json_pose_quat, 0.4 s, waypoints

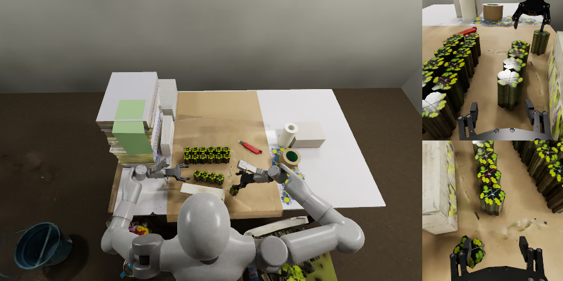R 393 -155 85, 20 68 -70, 96 -29 0, 71. L 456 126 59, 15 -95 -28, -99 -16 2, 71. Camera -98 -3 1229, 55 -1 -83, -1 -100 0
{"right": {"position": [0.393, -0.155, 0.085], "rotation": [0.229, -0.740, -0.552, -0.309], "gripper": 0.071}, "left": {"position": [0.456, 0.126, 0.059], "rotation": [0.396, 0.613, -0.514, 0.451], "gripper": 0.071}}

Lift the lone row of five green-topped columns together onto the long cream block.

{"right": {"position": [0.393, -0.156, 0.085], "rotation": [0.229, -0.740, -0.553, -0.309]}, "left": {"position": [0.455, 0.120, 0.054], "rotation": [0.390, 0.608, -0.534, 0.439]}}
